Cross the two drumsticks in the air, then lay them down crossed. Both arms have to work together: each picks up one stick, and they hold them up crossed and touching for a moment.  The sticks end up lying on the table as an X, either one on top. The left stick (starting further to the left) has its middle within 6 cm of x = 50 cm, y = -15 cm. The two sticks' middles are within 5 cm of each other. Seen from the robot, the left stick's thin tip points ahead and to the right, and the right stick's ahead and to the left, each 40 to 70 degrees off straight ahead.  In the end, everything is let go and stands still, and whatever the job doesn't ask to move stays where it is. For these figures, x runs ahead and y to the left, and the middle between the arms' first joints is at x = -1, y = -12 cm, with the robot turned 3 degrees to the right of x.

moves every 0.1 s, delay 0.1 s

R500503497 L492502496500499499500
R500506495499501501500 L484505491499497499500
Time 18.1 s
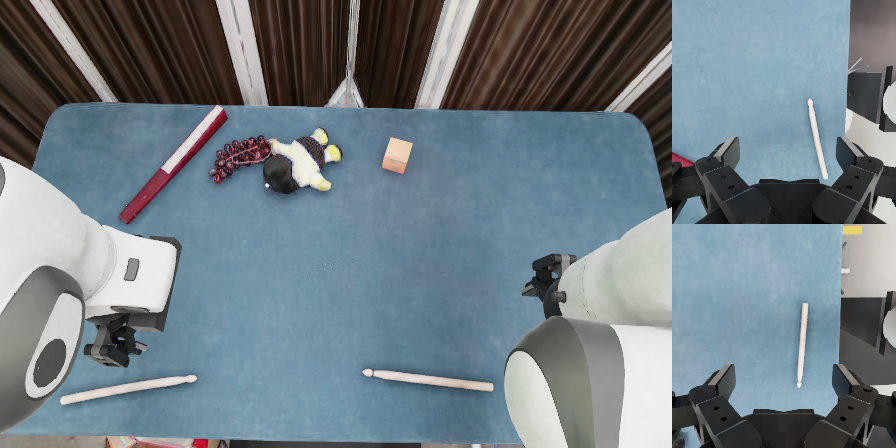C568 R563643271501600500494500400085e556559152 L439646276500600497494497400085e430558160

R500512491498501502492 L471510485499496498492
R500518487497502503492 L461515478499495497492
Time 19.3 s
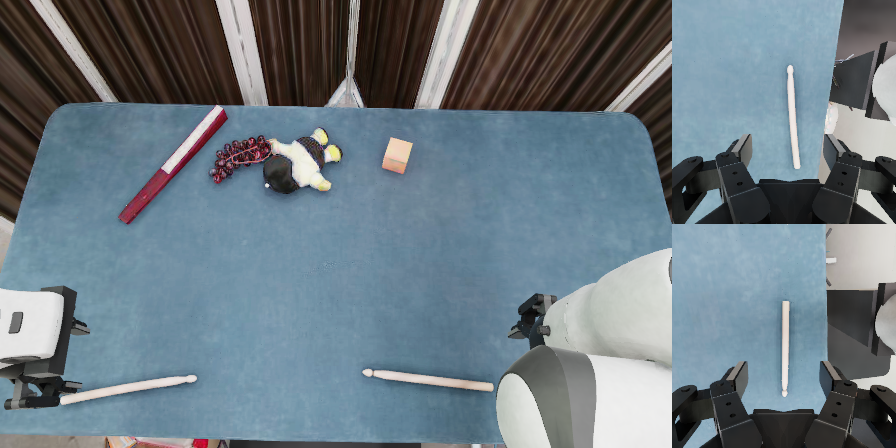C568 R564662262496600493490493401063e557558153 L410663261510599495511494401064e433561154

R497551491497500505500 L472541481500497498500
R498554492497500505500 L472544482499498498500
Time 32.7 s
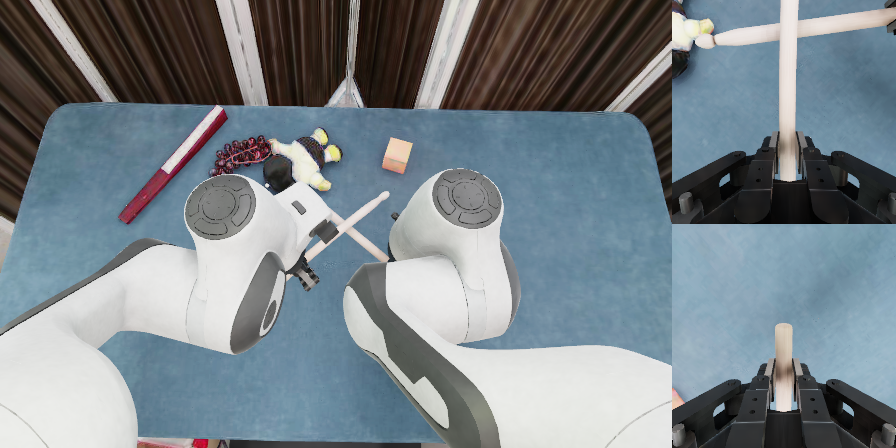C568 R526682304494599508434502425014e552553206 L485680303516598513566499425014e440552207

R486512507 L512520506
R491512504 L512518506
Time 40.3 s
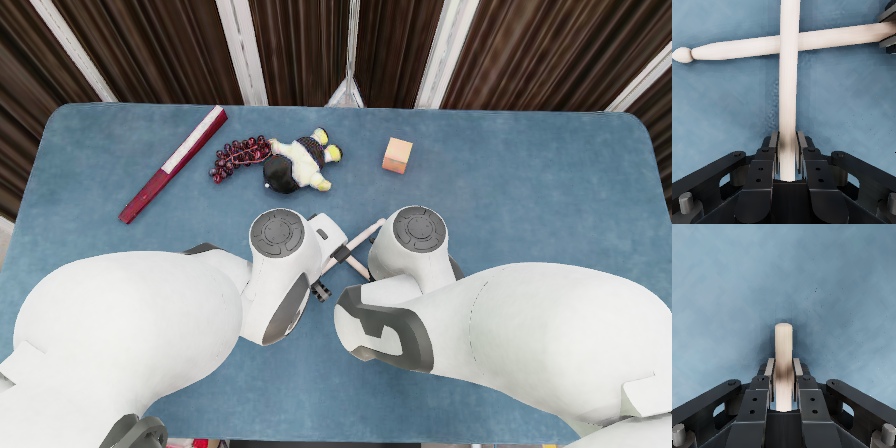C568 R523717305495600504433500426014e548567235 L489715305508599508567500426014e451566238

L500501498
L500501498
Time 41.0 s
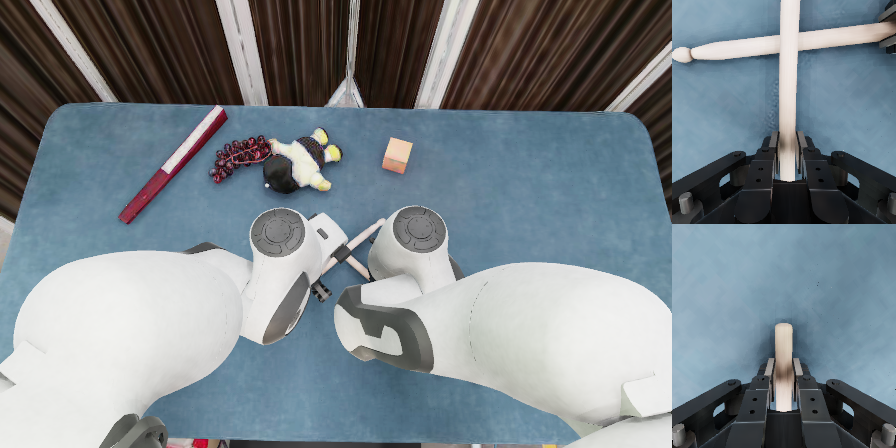C568 R523717305495600504433500426014e548567235 L489715305508599507567500426014e451566238

R500498500500500500532 L499501498500500500532
R500498500500500500532 L499501498500500500532
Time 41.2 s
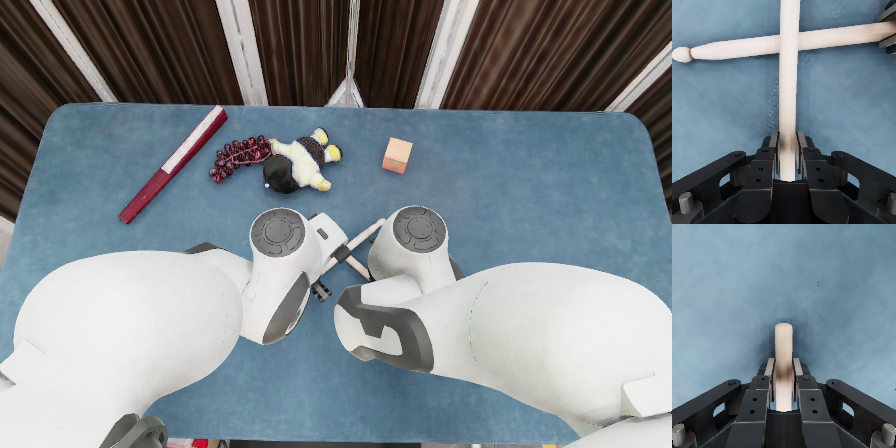C568 R523717305495600504433500426023e548567235 L488716304508599507567500426025e451566238

R500499499500500500523 L500499500501500500522
R500500498500500500512 L501496503501500499509
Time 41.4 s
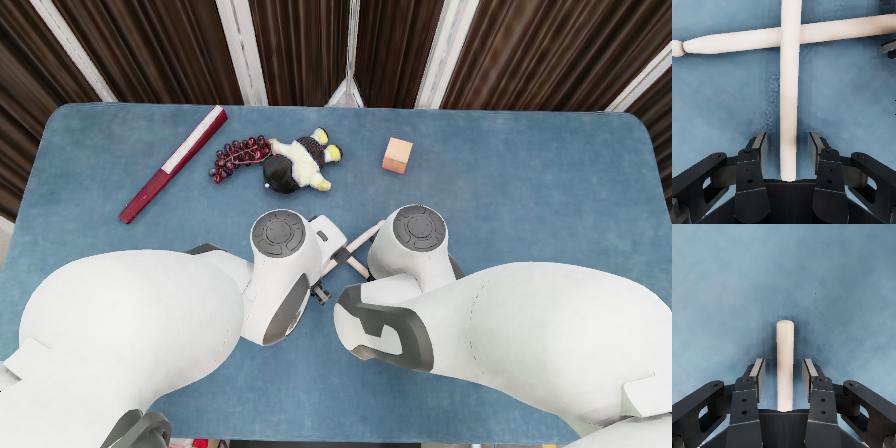C568 R523717306495600505433500426045e548567235 L488717304507600506567499425046e451566239

R500500497 L501494504
R500500497 L501494504
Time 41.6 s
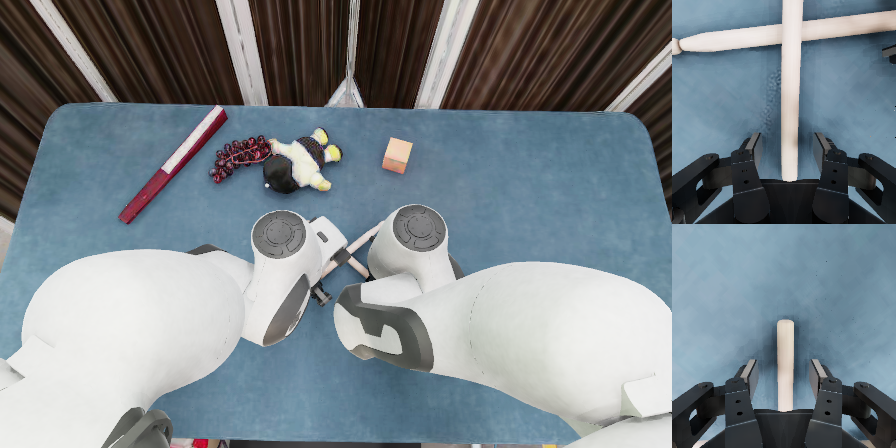C568 R523717306495600505433500426046e548567235 L488717304507600506567499425046e451567239

R500500497 L501494504
R500500497 L501494503
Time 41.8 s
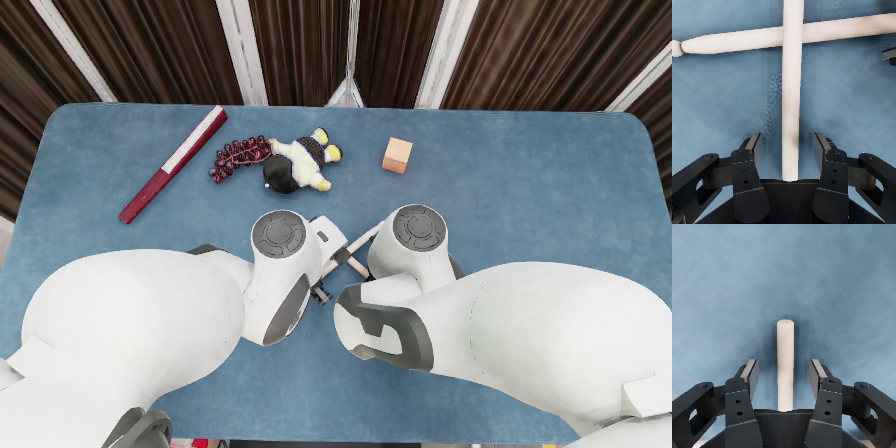C568 R523717306495600505433500426046e548567235 L488717304508599506567500425046e451566239

R500500497 L500495501
R501500497 L499496500
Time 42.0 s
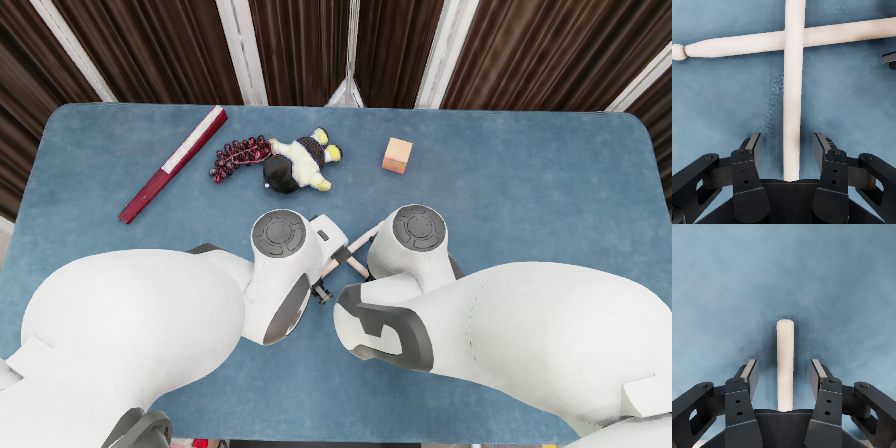C568 R523717306495600505433500426046e548567235 L489716305508599507567500425046e451566239

R501500497 L499497499
R501490498 L499489498
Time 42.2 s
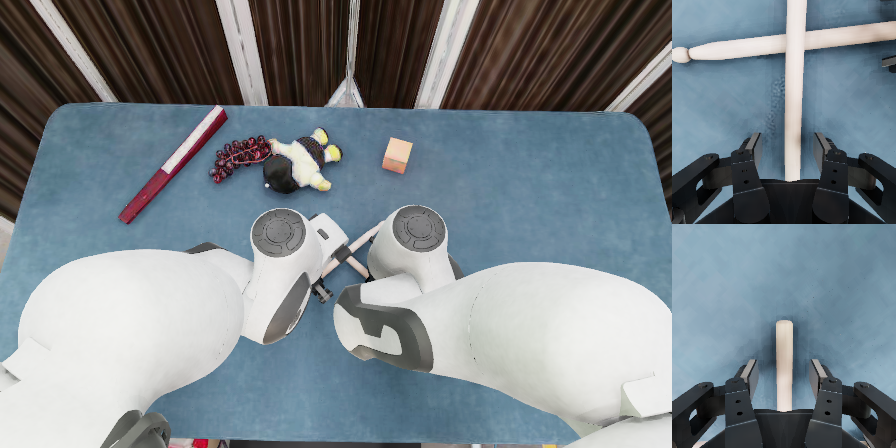C568 R523717305495600504433500426046e548567235 L489715305508599508567500426046e451566238

R500479499 L499480497
R500460499 L499462496
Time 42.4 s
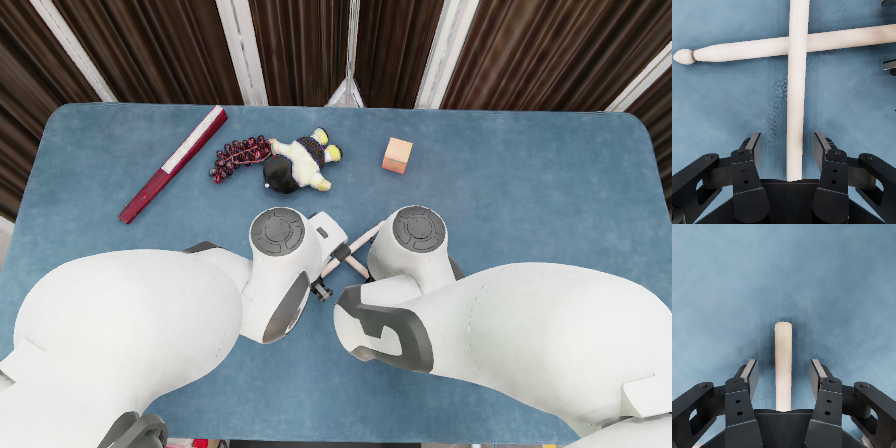C568 R523716305495600505433500426046e548566234 L489714306508599508567500426046e450565237

R501443498 L499447495
R507429494499500500522 L494434492499500500522
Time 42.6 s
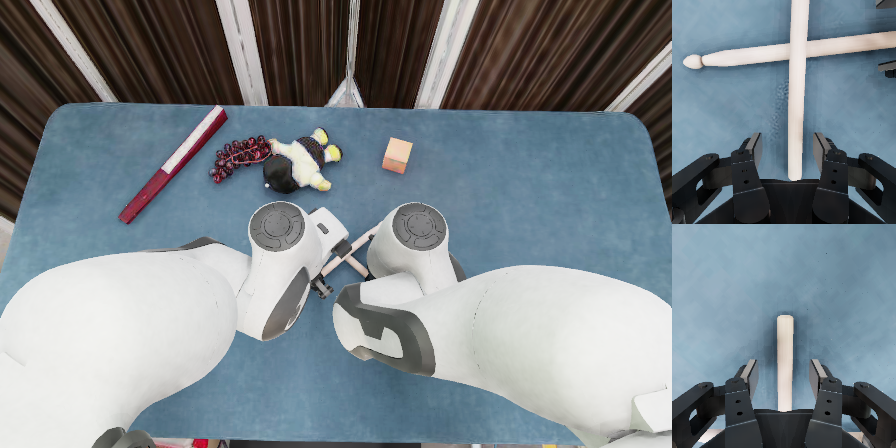C568 R522711306495600506434501425046e549563230 L489708307508599508567500426046e449563233

R512421492499501500522 L489427489499500500522
R520424488498501501538 L481430485499500500537
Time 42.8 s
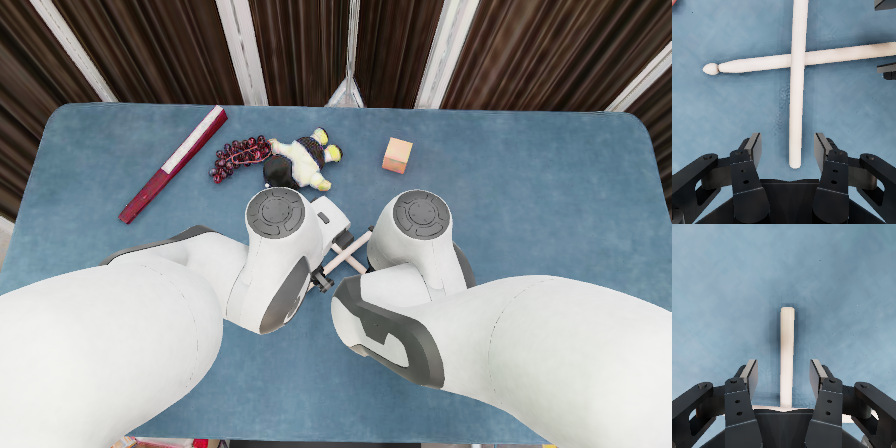C568 R523700307496600506433502425058e550559223 L489698307508599508567500426060e446558226

R526430484498500501527 L474435483499500500525
R526446484498499502516 L474451482499501499517
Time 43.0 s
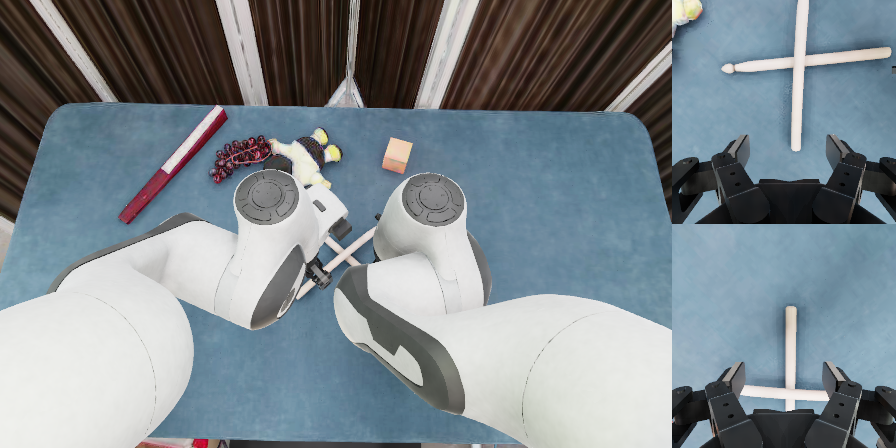C568 R526689306497600506432502426079e551555214 L486687306507599508568501427077e443555217

R523460485498499502506 L476465483499502499508
R515477487498499503500 L484483486
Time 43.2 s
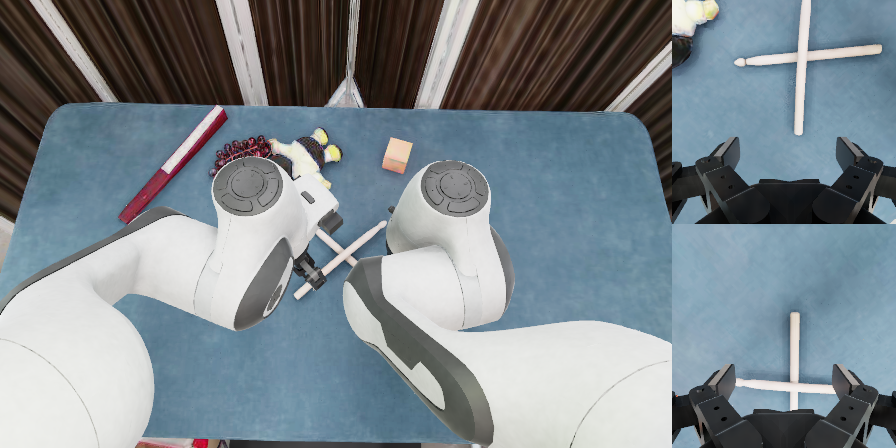C568 R529682305497600507432503427085e553553207 L482679305507599509568501427085e440553210

R508490490498498503500 L492495489
R504497492498498503500 L497502492
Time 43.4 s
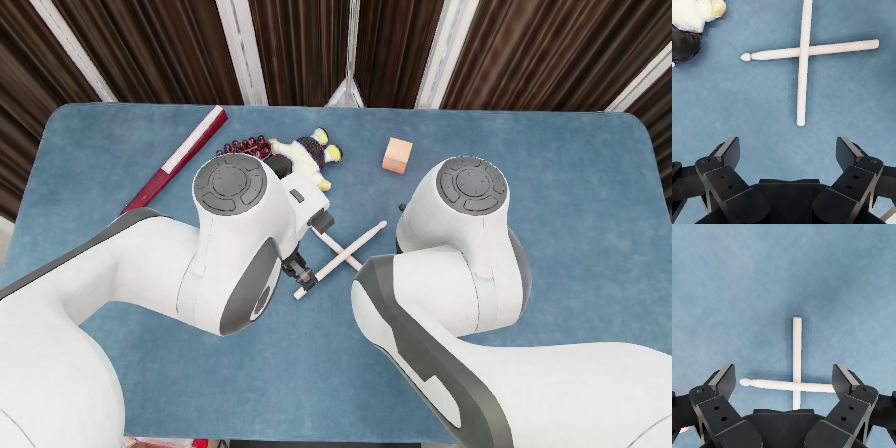C568 R531679304497600507432503427085e553553204 L480677304507599509568502427085e439552207

R502499494497498503500 L499505494
R502498496498498503500 L500504495
